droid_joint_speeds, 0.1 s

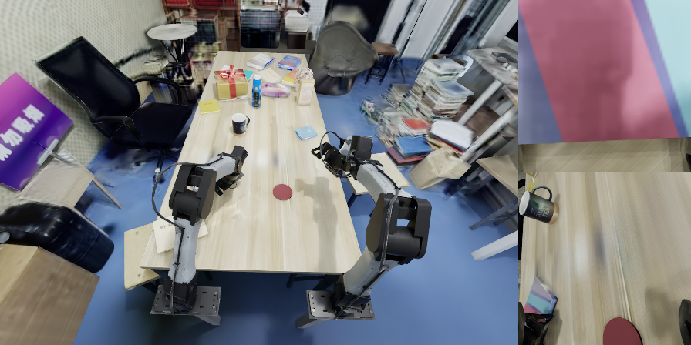R joints -7 100 75 -16 -32 32, 486 -223 183, 70 45 -56, -11 -71 -70, 98. L joints -16 127 92 -43 -23 -65, 463 185 16, 30 31 -90, 77 -63 4, 98. Camera -113 34 802, 64 -1 -77, 2 -100 3

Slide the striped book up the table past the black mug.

[0.00, 0.00, 0.00, 0.00, 0.00, 0.00, 0.00, 0.16, 0.15, 0.18, 0.06, -0.08, 0.19, 0.00]
